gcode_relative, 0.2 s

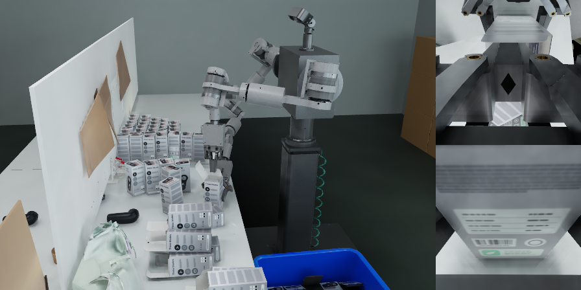R 352 75 52, 29 79 -53, 94 -35 -1, 69. L 354 54 192, 4 10 -99, -94 34 0, 0. Camera 502 1778 935, -9 -94 -34, -100 10 0

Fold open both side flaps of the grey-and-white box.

T1 G91 G1 X0.0 Y0.0 Z0.0 A0.0 B0.0 C0.0 S65.2
T2 G91 G1 X-0.8 Y-1.5 Z-0.7
